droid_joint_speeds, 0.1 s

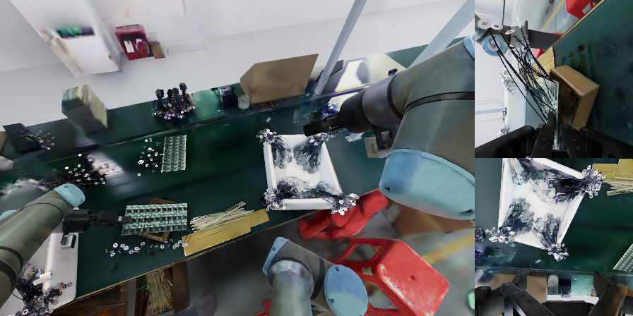R joints 44 -128 110 -96 -70 -42, 372 -314 431, 50 -4 -86, 0 100 -4, 88. L joints 112 -61 102 -80 -139 59, 424 346 95, -19 -89 -42, 9 41 -91, 6. Camera 151 -2 779, 49 -18 -85, -33 -94 0

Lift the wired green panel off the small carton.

[0.00, 0.00, 0.00, 0.00, 0.00, 0.00, 0.00, 0.03, 0.06, -0.13, 0.43, -0.11, 0.30, 1.00]
